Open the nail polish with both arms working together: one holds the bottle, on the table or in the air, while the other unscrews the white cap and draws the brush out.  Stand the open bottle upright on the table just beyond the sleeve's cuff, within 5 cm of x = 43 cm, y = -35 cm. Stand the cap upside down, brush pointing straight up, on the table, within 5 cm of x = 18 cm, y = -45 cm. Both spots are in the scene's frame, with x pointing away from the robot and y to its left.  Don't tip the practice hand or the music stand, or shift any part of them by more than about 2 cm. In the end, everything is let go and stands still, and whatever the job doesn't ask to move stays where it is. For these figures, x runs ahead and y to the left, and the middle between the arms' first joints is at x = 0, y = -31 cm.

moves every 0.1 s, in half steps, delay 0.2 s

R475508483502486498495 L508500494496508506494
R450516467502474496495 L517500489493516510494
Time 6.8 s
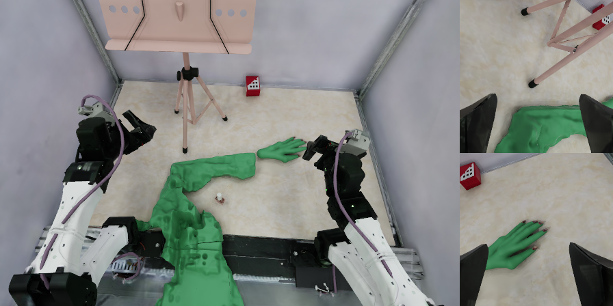C558 R577665359518519597595523478090 L431661368511541591584447514090

R446520463502472496500 L519500489493518512500
R434520457504464492495 L525492487493524516495
R434524459501462490495 L527478487495528518495
R442532463497466488500 L526470491499526516500
R438532459497464488494 L525472489497528518494
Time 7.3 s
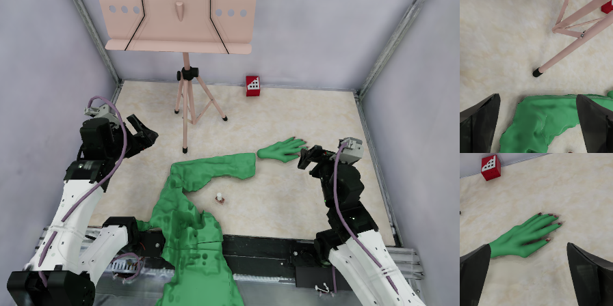C558 R569666354504515599597523492083 L433665366514548587586451513081

R434530457499462488495 L527478487495530518494
R440530463501466490500 L525478489495528518500
R438532461501466488495 L527478487497528518494
R438532459501466488495 L527480485495530518494
R444526463501470488500 L523480487497526516500
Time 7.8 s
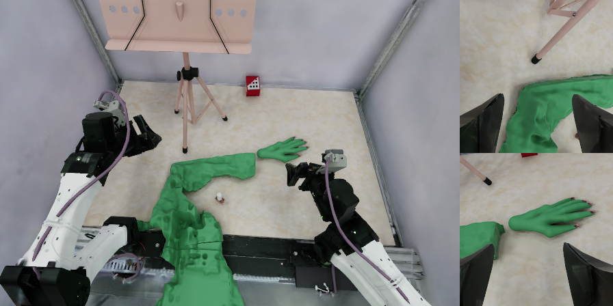C558 R556671346481514597597520516076 L437664363522554581591459503073

R446526465503470490494 L523478487495528518494
R448528467505472488494 L525480485495530518495
R454526472505476490500 L523478487497528516500
R444520469508472492495 L523480487497528516494
R443514473510472493495 L525480485495528516494
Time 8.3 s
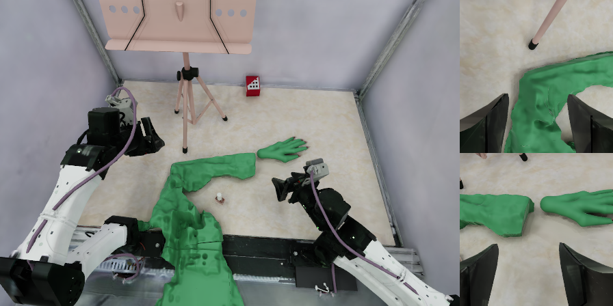C558 R543678338458517589590515540067 L442664361527562574594467492064

R449508479510476497500 L525480487497526514500
R439514477510472495494 L523478487495528516494
R435512477512468497495 L521482485495528518495
R437506479512470499500 L519480489497524516500
R429506476512464501495 L519482487495526518494
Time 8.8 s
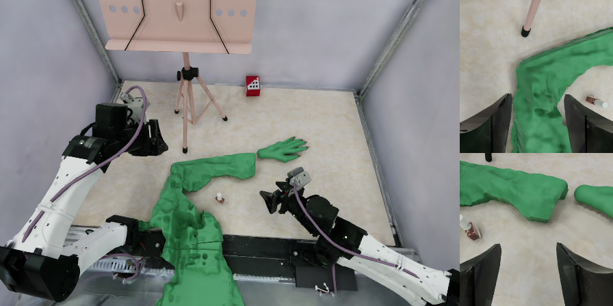C558 R532684332443520580582509557059 L446664358532568566595474480055

R419500476514462505495 L517484485495526518494
R425492478512464507500 L513482489497522518500
R419494480515462509494 L515484487497524518494
R421482484517462515494 L513484487495522518494
R419476488517462519500 L513482489497522516500
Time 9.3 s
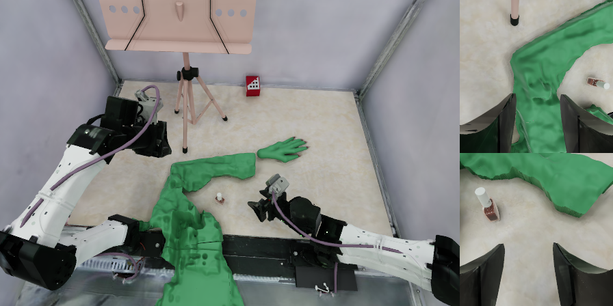C558 R521694327430528566569503572053 L450663355535575556593480468047

R437472491517470519500 L508484494499516512500
R444462497517474523495 L506486494499514510495
R448450505519478525495 L506484496501514510495
R454462508517480521500 L508482498501514510500
R460470508515482515500 L508482498502514508500
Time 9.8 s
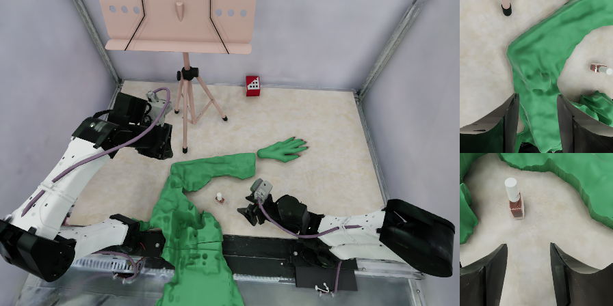C558 R511699325420529552555503583045 L453664352535580549590485460040

R460462510515484517500 L504482500502512508500
R460454510517486517500 L504482500502510506500
R461458512515486515500 L504480502502510506500
R461460514515488515500 L506482500502510506500
R463464516513488513500 L506482502502510506500
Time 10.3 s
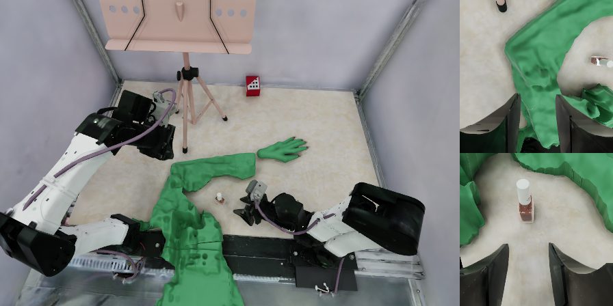C558 R508702324415528545548503588044 L454664351535582545589487456038

R469466514513492513500 L504482502504508506500
R473462513513494513500 L502482504504506504500
R477460513513496513500 L500482504504504504500
R479462513511498511500 L500480504506504502500
R481464513511498511500 L500480506506504502500
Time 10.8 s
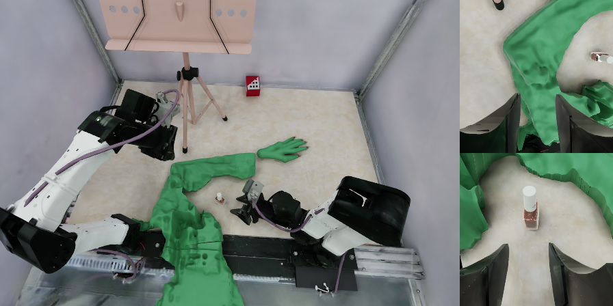C558 R505703324413527541544503590044 L455664351534583543588488453038

R481464513511498511500 L500484506506504502500
R485468511509498510500 L500490502
R490478509506498506500
R496490504
R500494502
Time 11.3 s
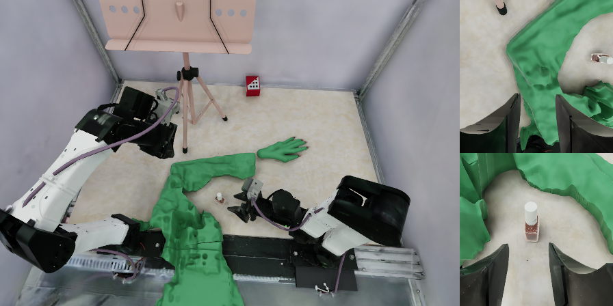C558 R503699326411522541542501591044 L455661351534582545587490452038

hold
hold
hold
R502506498
R502508498
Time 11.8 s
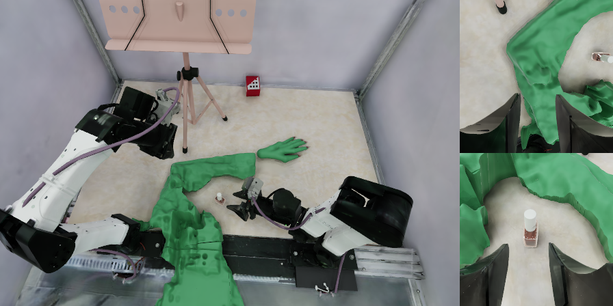C558 R502697326411519541542500591044 L455661351534583545587490451038

R502508498
R484528507496502496500
R471544514496504492500
R469546516496504494500
R467532518498504498495
R465504518504504506495
R465504516504504506500
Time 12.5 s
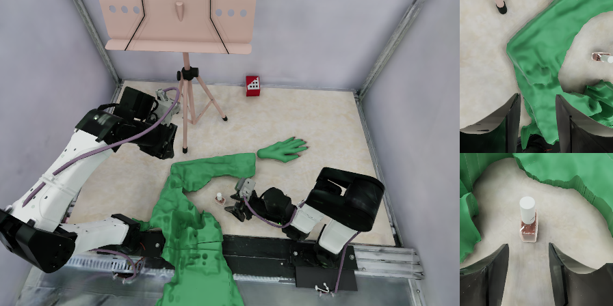C558 R500706328413528540542501591043 L455661351534583545587490451038

R471508512
R478510507
R480508507
R482504507
R482504505
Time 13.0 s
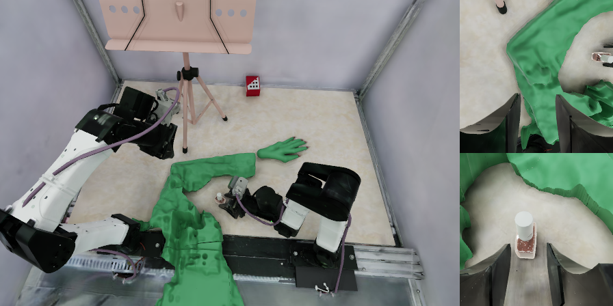C558 R495708331413527541543501590039 L455661351534583545587490451038

R482504505
R484506505
R488504501
R494502498
R496500496500502502495
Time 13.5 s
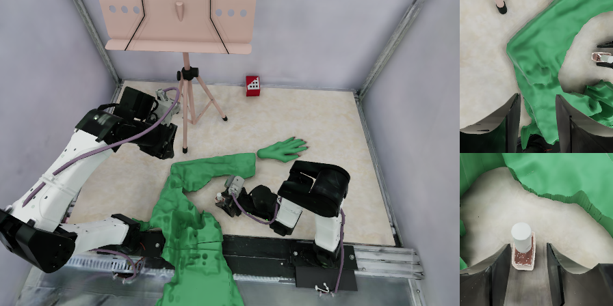C558 R492710332413526541543500590039 L455661351534583545587490451038

R496500496500502502495
R496500496500502502490
R496500496500502502490
R498500496500502502490
R500500500500502500490
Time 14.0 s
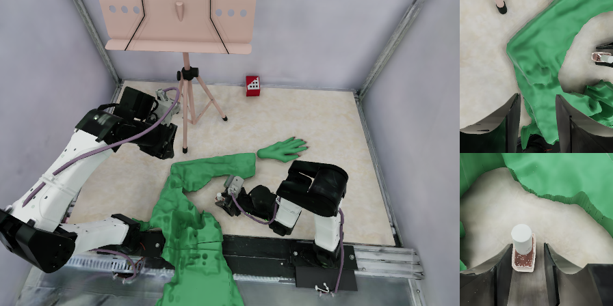C558 R491710332413526541543500590030 L455661351534583545587490451038

R500500502500502500490
R500500502498502500490
R500500500498502500495
R500500498498500500495
R500500498500500500495
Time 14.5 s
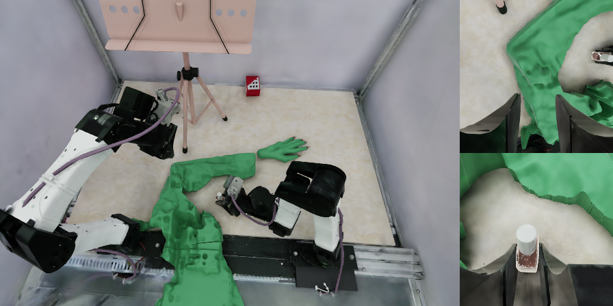C558 R491710332413526542544500590022 L455661351534583545587490451038

R500500498500500500505
hold
hold
hold
hold
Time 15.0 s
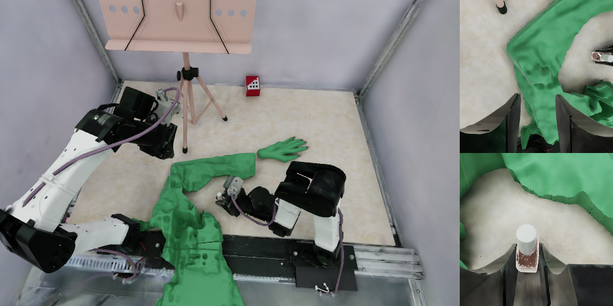C558 R491710332413526543544500590022 L455661351534583545587490451038

hold
R502472504500500500490
R504444506
R511420515508514494490
R517410525515526487490
R530432536519538475490
R542460544518544463490
R555484553518546459490 L528506507492506502500
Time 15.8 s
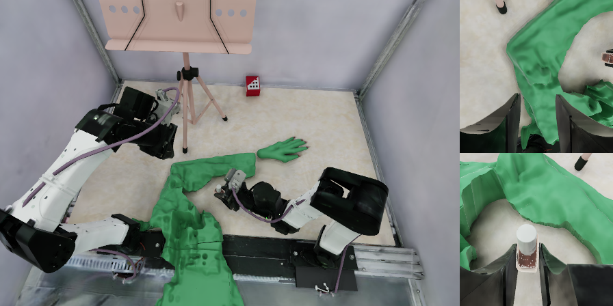C558 R490694334415519549549497587022 L455661351534583545587490451038

R561494555516544459490 L559514511484512507500
R557494551516538463490 L577518514480516509500
R555488551516536467490 L583524510477514511500
R551478551519534473490 L576522504475512511500
R549472552521532475490 L570516500477512511500
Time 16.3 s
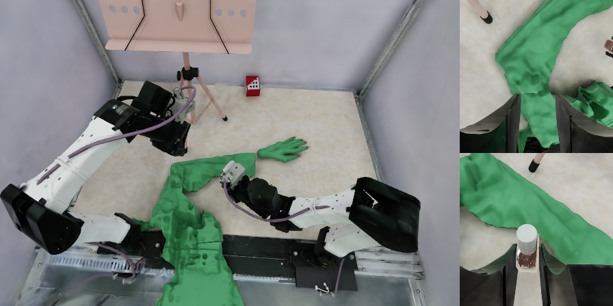C558 R497687341432526569566480572022 L464663354536586537583489445038

R551472553521534477490 L572520498475512513500
R553470557523534477490 L572524492473514515500
R555470557521534479490 L569522488471514516500
R559476557521534479490 L571522484471514516500
R563480559521536479490 L569520478469514516500
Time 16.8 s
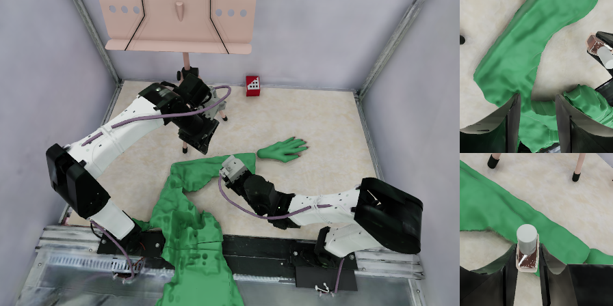C558 R503683349448525582574465558022 L482666358534591523577487438038

R561484557521536479490 L567518474469516516500
R556490535521536479490 L566518464467516516500
R549492517521534483490 L556518459467514516500
R542492504519530485490 L544514454467512516500
R538498496517526487490 L532510454471510516500
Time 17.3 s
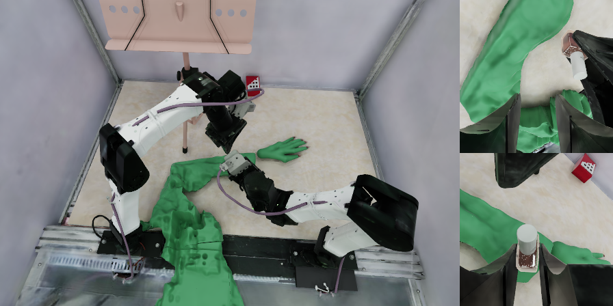C558 R512682356466521592578451539022 L499669359529595509571484431038

R534504494511520487490 L510506457475506513500
R530508496507514490490 L500504456479504513500
R526508499504510492490 L496502454483502511500
R520510499502506492490 L502500456484502509500
R518514497499504490490 L506502460486502507500
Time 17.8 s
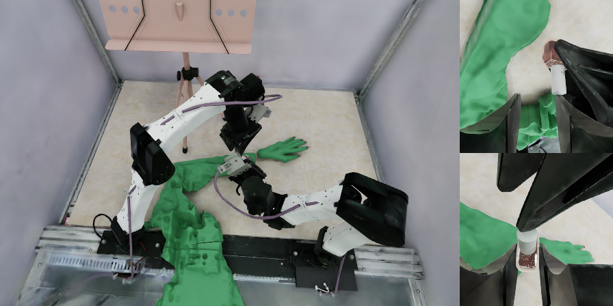C558 R515680356478514597580446526022 L508671357525597499568481429038

R516516497499502490490 L506504464486500507500
R514514497500502492490 L504506466488500509500
R508510500500502494490 L502506468488498509500
R504504500 L502504468488500509500
L497504472488498509500
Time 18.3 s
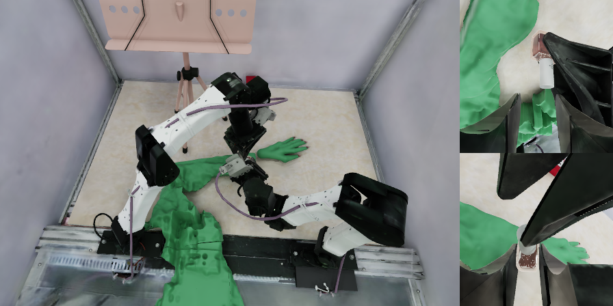C558 R517681356480514597579443524022 L511671353525597497567480428038

L491504478490498507500
L485506479490498509500
L485506481490500509500
L485506481490500509500
L485506481490500509500
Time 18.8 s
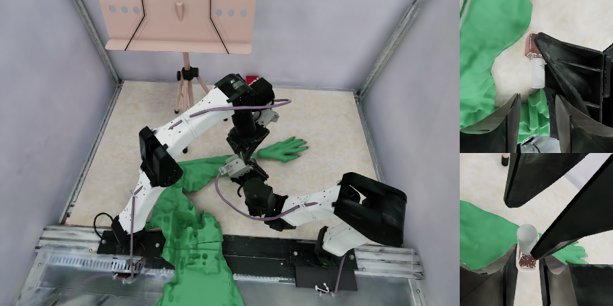C558 R518682356481514597578442524022 L513670352525597496567480429038

L487506483490500507500
L491506484492500504500
L493506488494500502500
L496506492
L498500496
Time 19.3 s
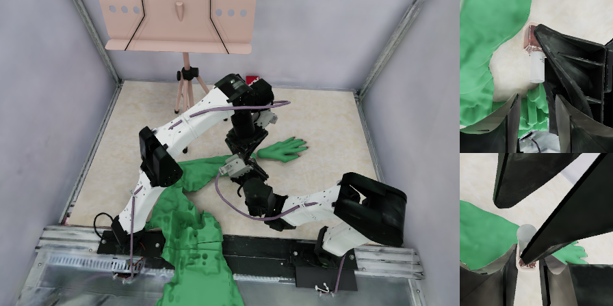C558 R518682356481514597578442524022 L511671350522597493568480429038

L500494500
L502494502
L500494502
L500494502
L500494502
L500494502
L500494502
L500494502
L500494502
L506502506502500500495
L511506509502500500495
L515512511502500498494
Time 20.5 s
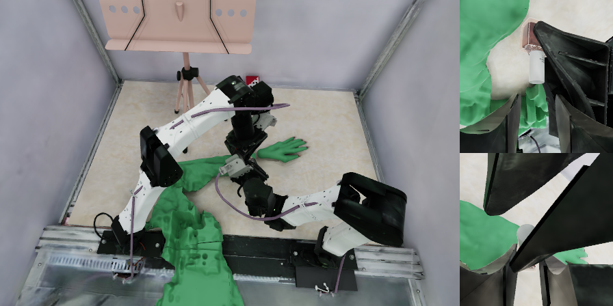C558 R518682356481514597578442524022 L511672349521597491568479430037

L517516515
L517518513
L519524515500500500495
L521528515500500500495
L523532517
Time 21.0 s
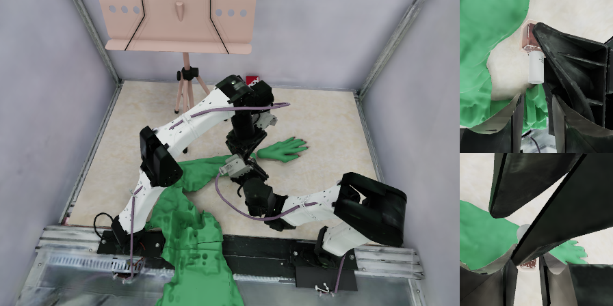C558 R518682356481514597578442524022 L511672350522597492568479430030

L521532515
L521528515
L519524513
L517522513500500500495
L517520511500500500495
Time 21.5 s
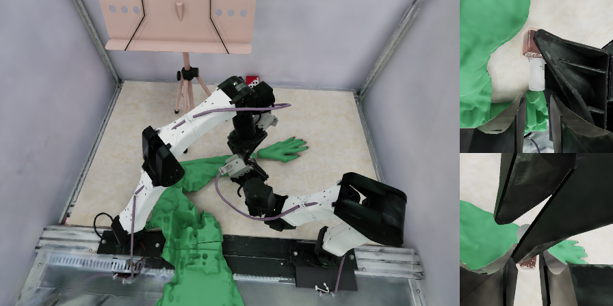C558 R518682356481514597578442524022 L512673350522597492568479430027

L517520511500500500490
L513520509500500500490
L508514506500500500490
L504504502502500500492
L504502502502500500495
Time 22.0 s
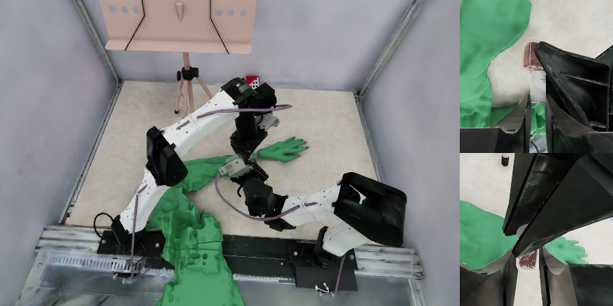C558 R518682356481514597578442524022 L514676352521597491568479430015

L502502502502500500495
L502502502502500500505
L502502502
hold
hold
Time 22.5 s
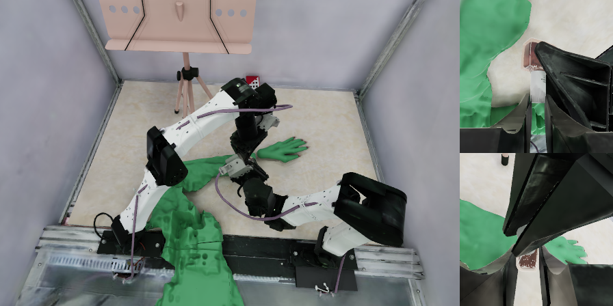C558 R518682356481514597578442524022 L514676352522597491568479430014

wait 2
R496498500
R496498500
R496498500
R496498500
R496498500
R496498500
R496498500
R496498502
R496496502
R496496502
R498496502 L500498502492486494500
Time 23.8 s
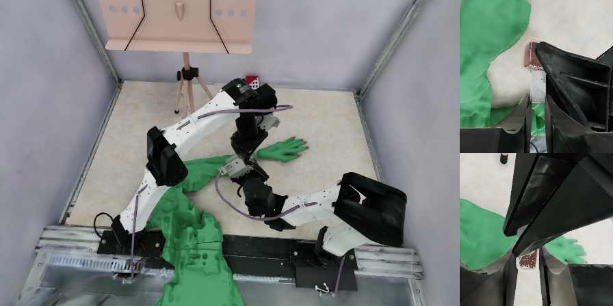C558 R518682356482515597578441523022 L514676352521597492568479430014

R498496502 L498498500483472491500
R496494502 L498496500475460487500
R496492502 L500492498467452484500
R498490502502502506490 L502490500465448482500
R498490502 L502488498465446482500
R500490502 L502486498465446482500
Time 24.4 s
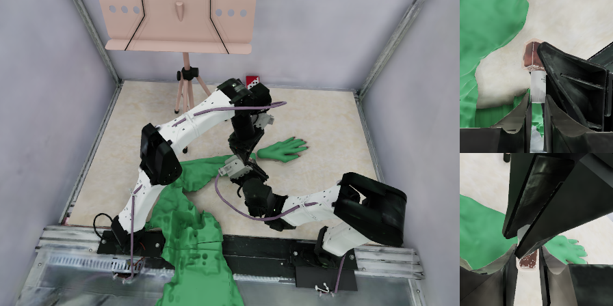C558 R518683355480516597576441525022 L514677351527595487577471443014

R500490502 L502486498465446484500
R500492502 L502486498465448484500
R500492502 L500486498465448484500
R500492502 L500484498465448484500
R500492502 L498484498465448484500
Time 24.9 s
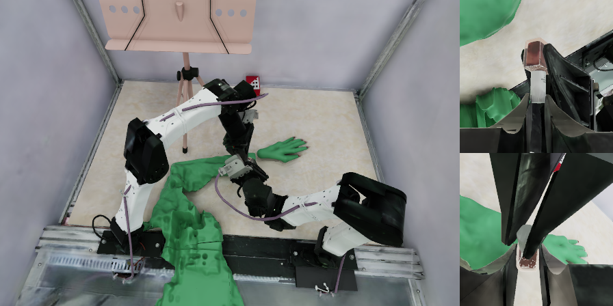C558 R518683355480515597577441525022 L514676351541589480586455476014

R500494502 L498484498465448486500
R500494502 L498484498465450486500
R500496502 L498484496465450486500
L496484496463450486500
L494484496463450486500
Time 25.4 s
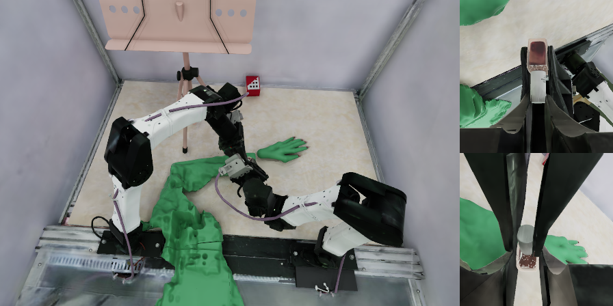C558 R518682356480515597577442525022 L514676351556581480583446513014

L494482494463450486500
L494482494463452486500
L492482494463452486500
L492482494461452486500
L492482494461452486500
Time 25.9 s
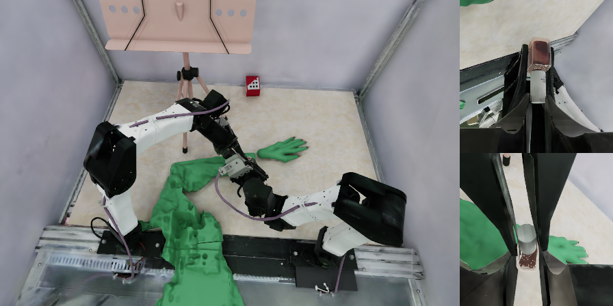C558 R518682356480514597578442524022 L514675351568572486568444547014

L492484494461452486500
L492484492461452486500
R504504500 L492484492459452486500
R504504500 L492484494459452486500
R506506500 L492488494470466492500
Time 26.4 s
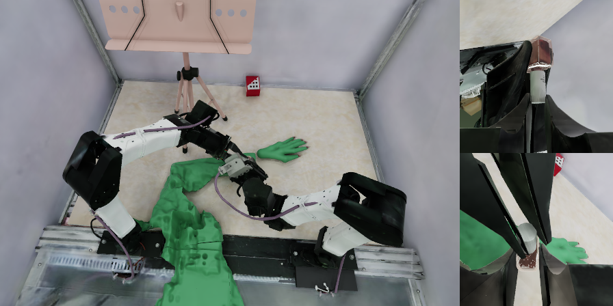C558 R517681356480514597578443524022 L513674352578563497544449574014

R506508498 L494490494478480495500
R506510498 L496492494486492499500
R506510498 L494494492490498501500
R506510498498498494490 L494494492494500500500
R506510498498498494490 L494494492
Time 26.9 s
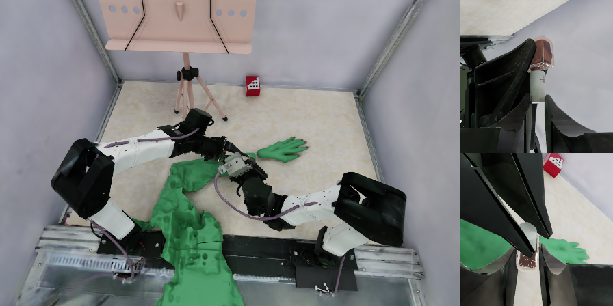C558 R517680356480513597579444523022 L513673352581558503527458586014

R504510496498498494490 L492494492
R504510496498498494490 L494496492
R504512496498498494490 L494496492
R504512498498498494490 L495500490
R504514498498498494490 L496502492
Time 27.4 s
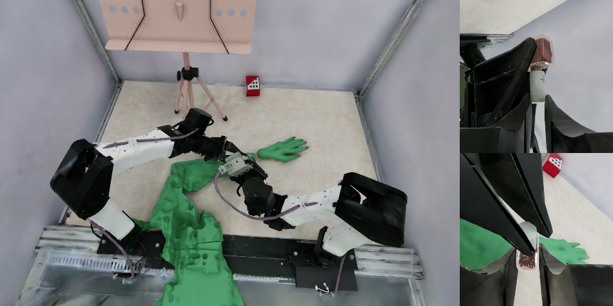C558 R517680356480512597580444523022 L513672352581558503527458587014

R504512498498498494490 L498502492
R504512498498498494490 L498504494
R502510498 L498502494
R502506500 L500502496
hold
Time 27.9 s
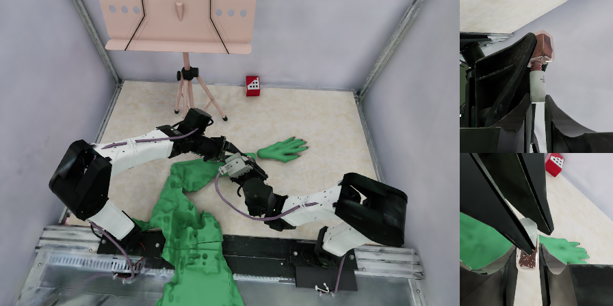C558 R517681356480513597579443524022 L512672351581559502527459587014

hold
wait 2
L496492496
L492486494
L483474491
L479462487
